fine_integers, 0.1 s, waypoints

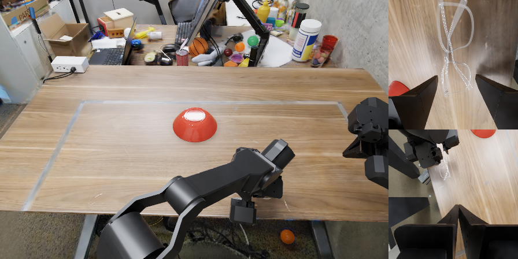R 342 -290 224, 24 32 -92, 94 -31 14, 0. L 368 -86 34, 43 -2 -90, -89 14 -43, 60. Camera 21 38 641, 68 1 -73, 1 -100 0
34183,-29020,22445,-23813,-17724,-5866,0,36805,-8618,3358,-18297,21094,-4367,5956

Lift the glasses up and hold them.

34202,-29011,22410,-23803,-17897,-5760,0,37036,-8552,2843,-18333,21101,-4431,5211
